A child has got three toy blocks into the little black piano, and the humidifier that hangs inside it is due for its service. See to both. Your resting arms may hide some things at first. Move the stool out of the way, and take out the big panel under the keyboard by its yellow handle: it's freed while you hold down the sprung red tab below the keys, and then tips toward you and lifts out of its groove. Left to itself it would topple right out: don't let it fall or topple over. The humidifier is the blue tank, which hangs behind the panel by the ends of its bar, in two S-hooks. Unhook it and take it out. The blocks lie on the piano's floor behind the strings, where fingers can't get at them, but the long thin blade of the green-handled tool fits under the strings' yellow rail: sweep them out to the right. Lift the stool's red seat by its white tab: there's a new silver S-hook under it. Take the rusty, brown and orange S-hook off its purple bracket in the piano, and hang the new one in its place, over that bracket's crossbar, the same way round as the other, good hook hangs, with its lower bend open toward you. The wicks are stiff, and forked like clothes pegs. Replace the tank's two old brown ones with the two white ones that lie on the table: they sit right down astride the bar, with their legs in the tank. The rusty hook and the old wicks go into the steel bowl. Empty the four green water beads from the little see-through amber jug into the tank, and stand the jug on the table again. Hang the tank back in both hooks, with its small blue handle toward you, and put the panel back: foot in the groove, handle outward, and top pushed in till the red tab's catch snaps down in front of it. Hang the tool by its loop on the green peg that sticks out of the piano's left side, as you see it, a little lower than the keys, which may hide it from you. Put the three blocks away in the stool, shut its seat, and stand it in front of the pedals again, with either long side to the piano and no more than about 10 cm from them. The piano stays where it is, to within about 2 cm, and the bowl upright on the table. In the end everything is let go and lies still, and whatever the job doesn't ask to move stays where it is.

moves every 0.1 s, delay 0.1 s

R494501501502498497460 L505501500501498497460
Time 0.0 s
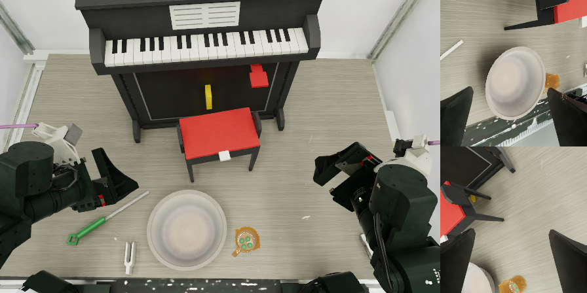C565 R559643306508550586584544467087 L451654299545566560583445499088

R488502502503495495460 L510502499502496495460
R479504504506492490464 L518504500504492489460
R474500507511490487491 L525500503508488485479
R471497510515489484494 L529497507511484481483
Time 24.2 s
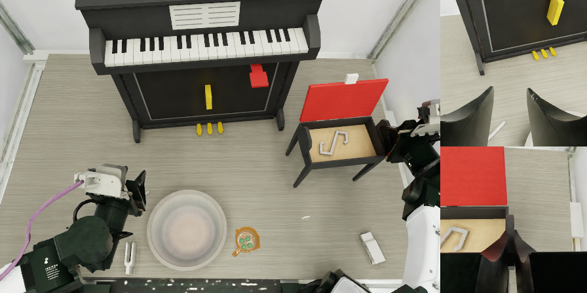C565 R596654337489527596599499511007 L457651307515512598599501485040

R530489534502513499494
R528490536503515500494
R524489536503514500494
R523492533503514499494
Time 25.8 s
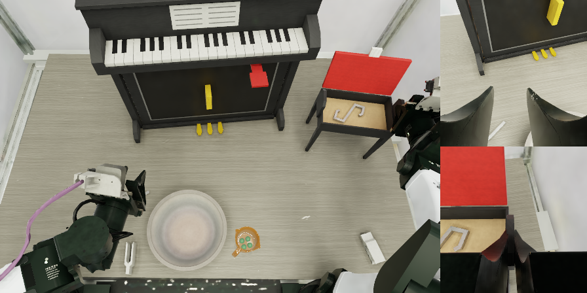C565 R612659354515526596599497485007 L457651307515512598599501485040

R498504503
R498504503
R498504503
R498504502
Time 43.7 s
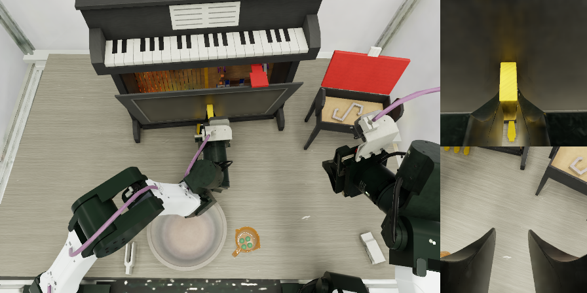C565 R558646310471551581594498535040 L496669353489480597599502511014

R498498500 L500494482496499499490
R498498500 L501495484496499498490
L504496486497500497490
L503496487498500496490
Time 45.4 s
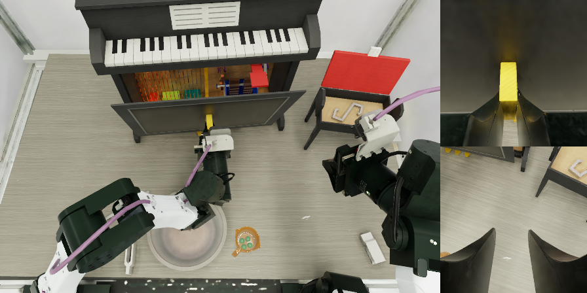C565 R557645311471551581594498535040 L495666344487485598599503514014

L504502500
L504502500
L504501500
L503500500
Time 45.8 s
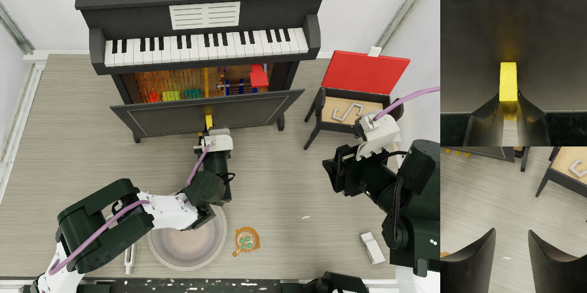C565 R557645311471551581594498535040 L495667344486485598599502514014

L503500500
L503501501
L502501501
L502501501
L503495491
L504490481
L501482470498502500490
L493473462496502500490
L487469469496500499490
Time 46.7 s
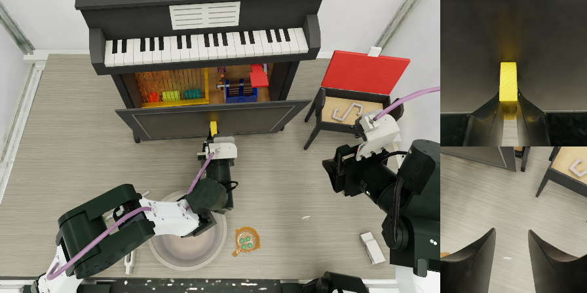C565 R557645311471551581594498535040 L498667338491486599599504509014

R496505505501501500500 L474467478494501498490
R492509510502502500500 L466475485491503500490
R490512514503503500500 L461488487488505505490
R489519520504505501500 L461489489487508506490
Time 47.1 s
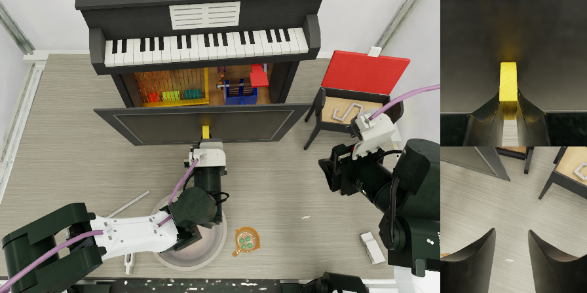C565 R555645311469550581593499537040 L493654329496490599600501505014

R489521526506508501500 L463490491486510506490
R486521532508509501500 L462495490485512508490
R491514528508509501500 L471504492486509508490
R492513532509511501500 L470507492486509509490
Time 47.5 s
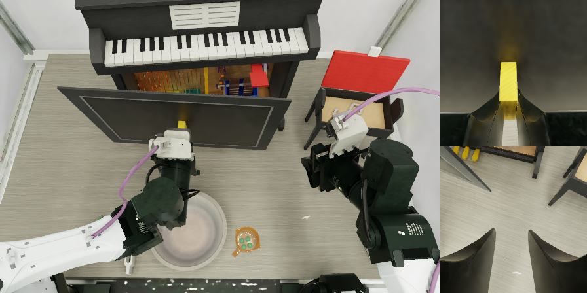C565 R548653316468549581593499537040 L481644326506499600600501495014

R491513534511511501500 L469509491485509510490
R486518538511511501500 L462507490484510511490
R489515530509509501500 L467503491488507508490
R491511532511511502500 L466500492488507507490
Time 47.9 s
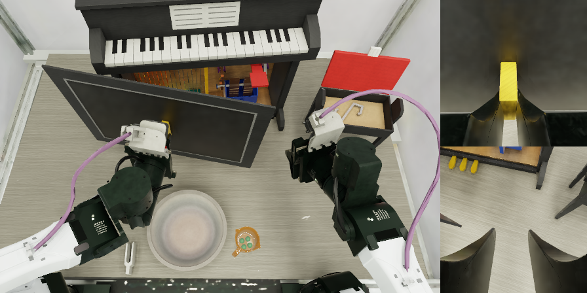C565 R542660324471545584594498533040 L472642323517511598598505483014

R490508533513511503500 L468502493488509508490
R485514536513511503500 L463500494487510509490
R488513528511509502500 L470493496491507506490
R490510529512510503500 L472485496493508505490
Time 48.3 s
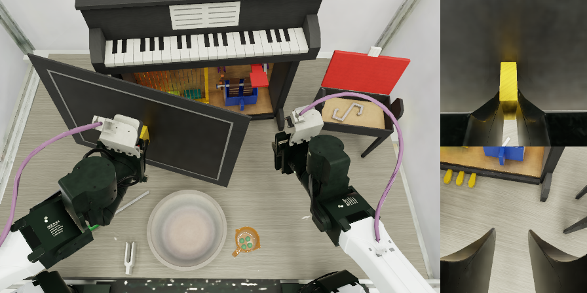C565 R536667332475541588596497528040 L461644321524525594596508474014

R489506531514510503500 L473483498494511506490
R484510535514510504500 L465484500493512508490
R489510527511509503500 L471484501496509507490
R490509526511509503500 L474485499497511508490
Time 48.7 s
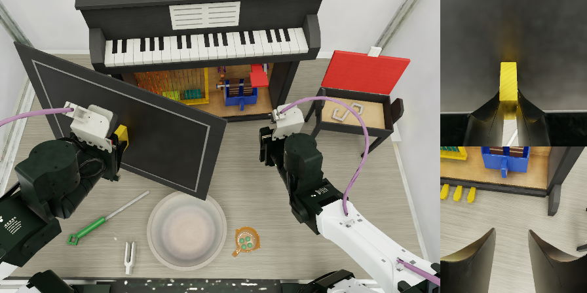C565 R529673340479535591597496524040 L450642320529535589594508466014

R490505528513510504500 L476487500497514509490
R484510532513510504500 L470488501496516510490
R488506526511509503500 L473486504498511508490
R490497531512508504500 L474489504499514509490
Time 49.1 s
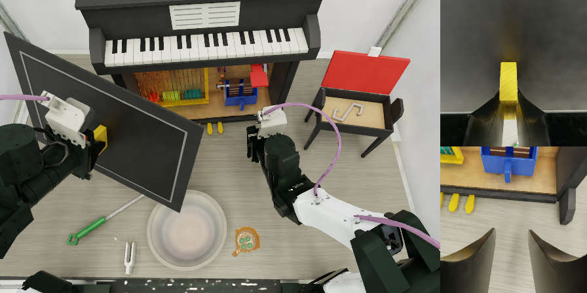C565 R524683347483532593598495519040 L440641319534544583590511458014

R491487539515508506500 L475494506497517510490
R489489543514508506500 L471498507496518511490
R492498543511507504500 L463501511496517514490
R496498542508506503500 L465503510496521514490
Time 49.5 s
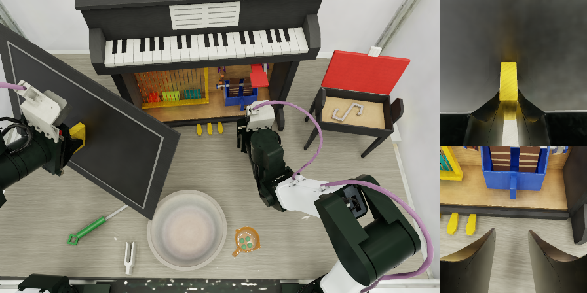C565 R520686357486525596599496515040 L429641320538551577585514449014

R498493539508505503500 L470504508496521513490
R502490528507504502500 L469508510495522514490
R507490515505504501500 L469512509494522515490
R509491507504503501500 L475511508495520512490
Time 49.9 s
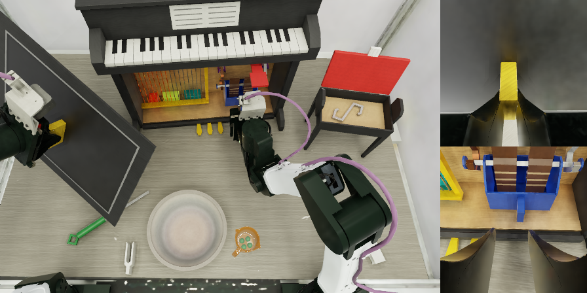C565 R516688366487522597599497514040 L418643323541561568575519437014

R507491506504503501500 L473516510493519513490
R507491506504503501500 L473520510492520514490
R508492505504503500500 L479516509493517511490
R507493505503503500500 L477521512492517513490
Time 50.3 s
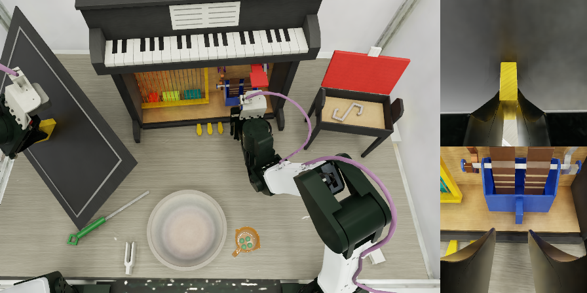C565 R516687366487520597599498513040 L409647326542571557561524425014

R506495503502502500500 L475526512490516515490
R504497502 L479520509491513513490
R502498501 L475527513489512515490
L475532512487512517490
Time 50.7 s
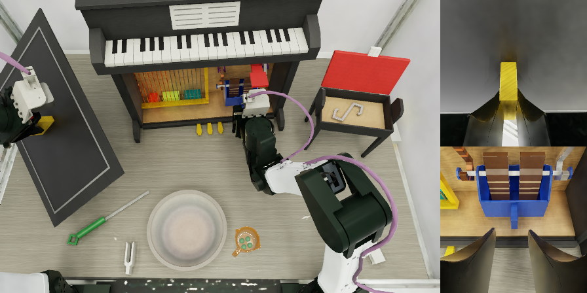C565 R518686368489518598599499511040 L404652332541578547548525416014

L479526509489510515490
L480532512488510516490
L482535512487511518490
L485527511489510515490
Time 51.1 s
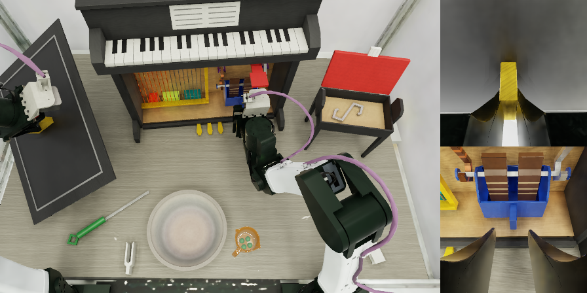C565 R518686368489518598599498511040 L398660336534586537538524410014

L484533515487510517490
L483536515486509519490
L484530513488508517490
L485535514487509518490
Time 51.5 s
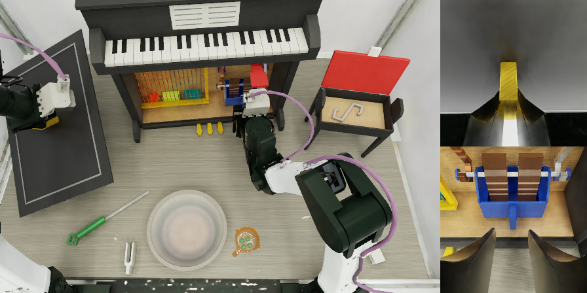C565 R518686368489518598599498511040 L396669343525593527526521406014

L483536515487509520490
L483529515489508518490
L481533517487508520490
L481535517486509521490
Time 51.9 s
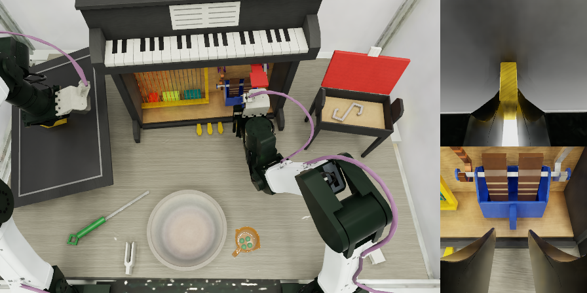C565 R518686368489518598599498511040 L394678349514597518517516403014

L481529513487508519490
L482534509486508519490
L482533504486507518490
L481528504487507518490
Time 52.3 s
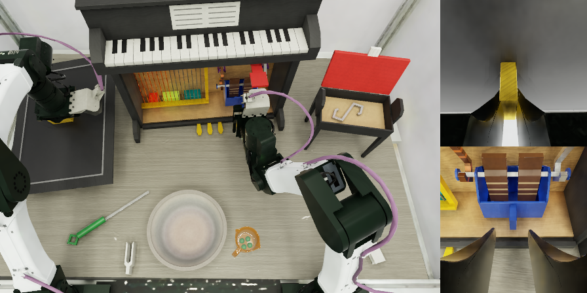C565 R518686368489518598599498511040 L393688356502599511508511401014

L483527501489506515490
L485524497490505513490
L485521494491504511490
L486515493492503509490
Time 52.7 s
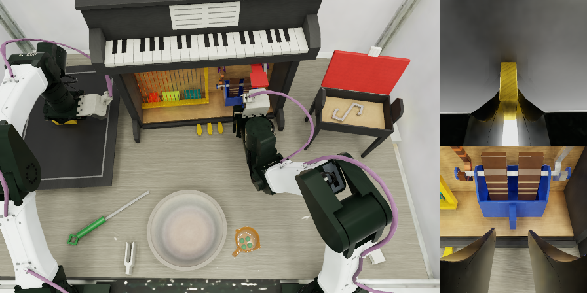C565 R518686368489518598599498511040 L391695360494600507504507400014

L488517490492502508490
L489518489491502507490
L489519487491502507490
L490522485490502507490
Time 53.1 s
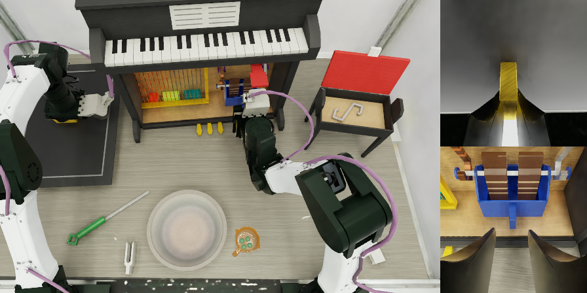C565 R518686368489518598599498511040 L391696362493599509503509400014

L490524483490502507490
L490525483489502507490
L490522484489502507490
L491519485490502506490
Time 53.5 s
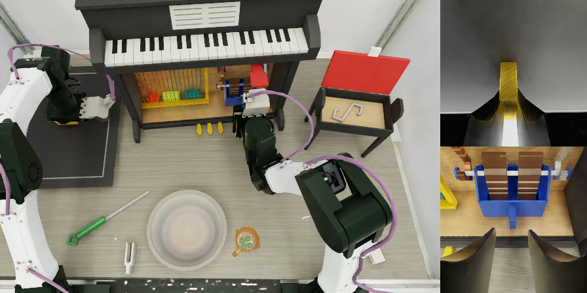C565 R518686368489518598599498511040 L390699361492599508503508400014

L491517485491502505490
L491516486491502505490
L492515486491502505490
L492514486491501505490
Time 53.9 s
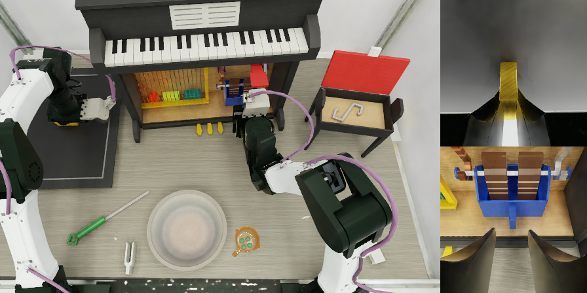C565 R518686368489518598599498511040 L390700361490599507502508400014

L493513486491501504490
L494510487492501503490
L496506490494501502490
L498501493497500502490
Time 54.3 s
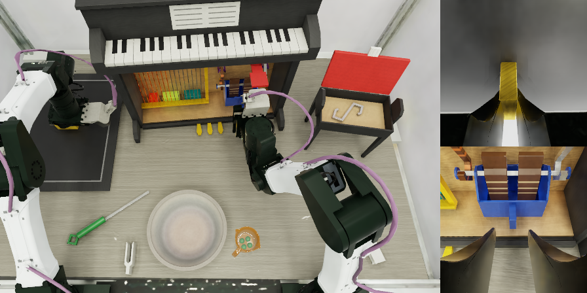C565 R518686368489518598599498511040 L389703360488599503501503400014

L498499495
L498498496
L498497498
L498496499
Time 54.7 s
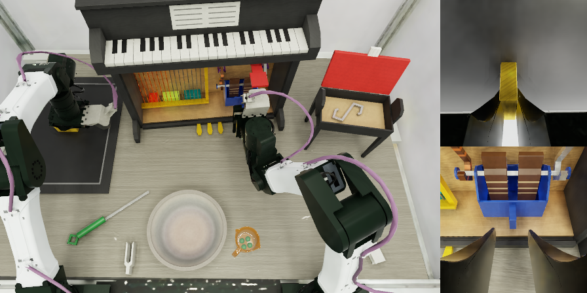C565 R518686368489518598599498511040 L389704358488599501500501400014

L499497499
L498497499
L499496499
L499497499
L499497500
L499497500
L499497500
L500497500
L500497500
R499503505497500500495 L500497500500500500527
R499506509494500499495 L499497500500500500527
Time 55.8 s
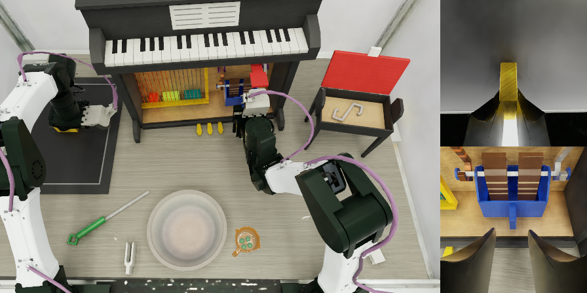C565 R518686368489518598599498511039 L388704358487599500500501400014

R499511517490500499500 L500497500500500499525
R501519521485501498500 L505499502501500497500
R501531520484501498500 L507500503502500496500
R501545517482500498500 L507500503502500496500
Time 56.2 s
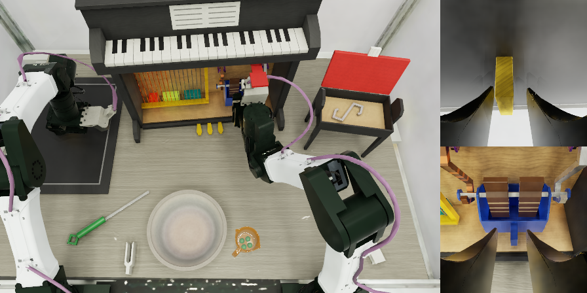C565 R517680374490520597599498510035 L387704357483599499500499400040

R501558508483499498500 L507490503502500496500
R501562503485499498500 L507480502501500496500
R502549499489500498500 L510470497501500496500
R500534499493500500500 L511460494502499495500
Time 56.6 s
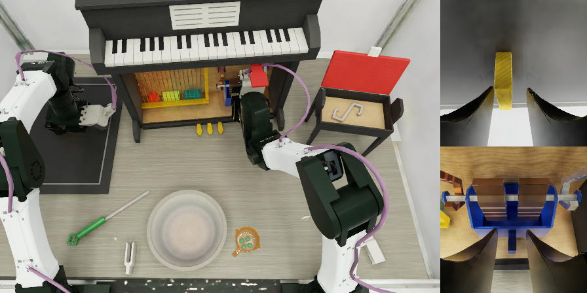C565 R517688378490530595599498511035 L388701357484599499501500400040

R500523499495500500500 L514463480504498491500
R500520500496500501500 L517469470505496487500
R501520499496501501500 L517482468504496486500
R501520499496501500500 L518491467505496485500
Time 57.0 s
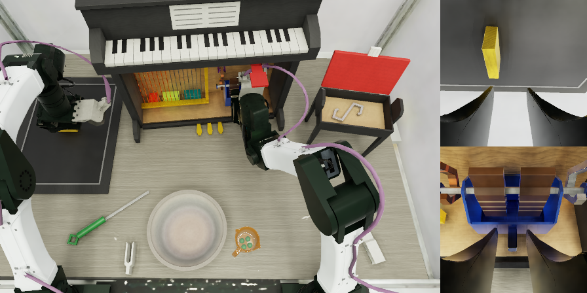C565 R517690378490531594599497511035 L391688351490599503502503400040

R501519499496501500500 L516497470505495484500
R502515499497501500500 L515500464505494482500
R501507500 L512499479505495486500
L514497480507495485500
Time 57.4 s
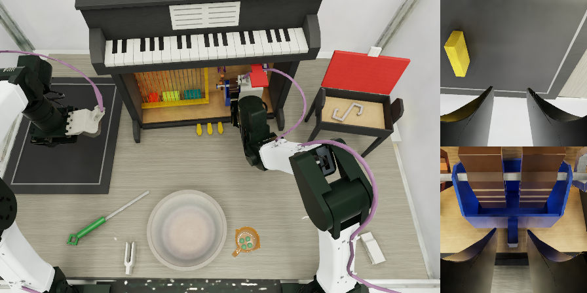C565 R517696378491535593599498511035 L395684337503600505507505400040

L516498479508495483500
L517503472506495482500
L518500469507493479500
L520498471509493478500
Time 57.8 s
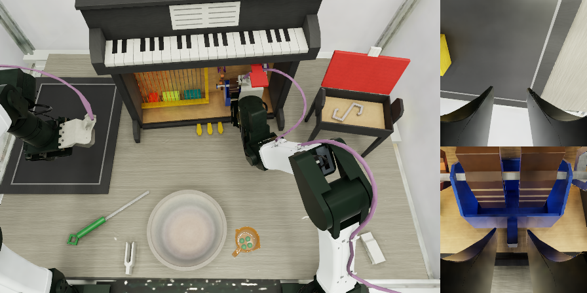C565 R517696378491535593599498511035 L398681327515598511514509401040

L519503480507494480500
R500499500500499500465 L520505479507494479500
R500499500500499500465 L522506479507493476500
R500499500500499500477 L524510472507491473500
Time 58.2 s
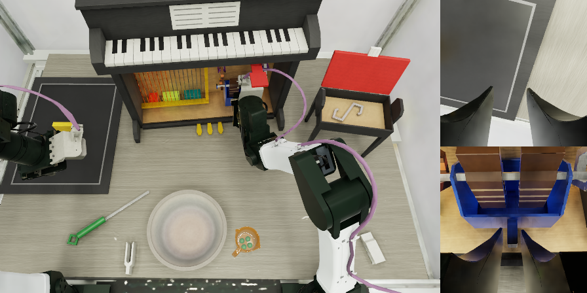C565 R517696378491535593599498510016 L402679317529594520522513403040

R500499499500500500491 L524507470508491471500
R499500499500500500491 L526505474510491471500
R500500499500500499491 L526506476510491470500
L527508477510492470500
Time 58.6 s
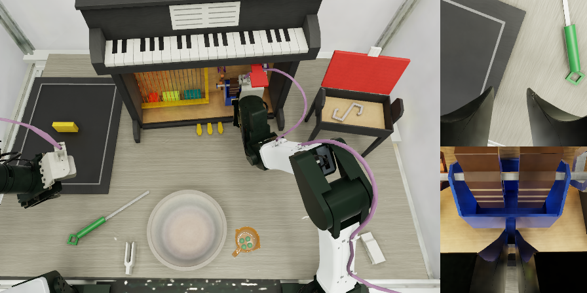C565 R518696378491535593599498510010 L407681304545584529537512408040

L526508479510493470500
R500495499 L526508480510493470500
R500490499 L526507479511493470500
R500486498 L526506478511493470500
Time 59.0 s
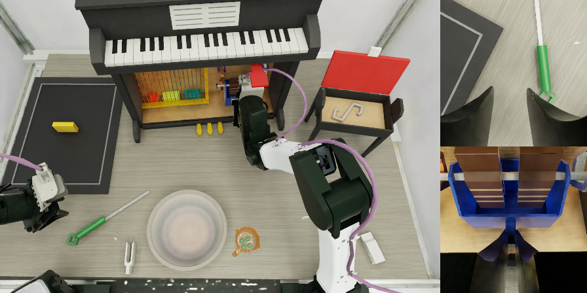C565 R518696378491535593599498510010 L411684295559570541550508414040

R500482496 L527505476511493470500
R500478494 L522500486510496476500
R500475492 L517496495508499483500
R499472492 L512493503507501488500
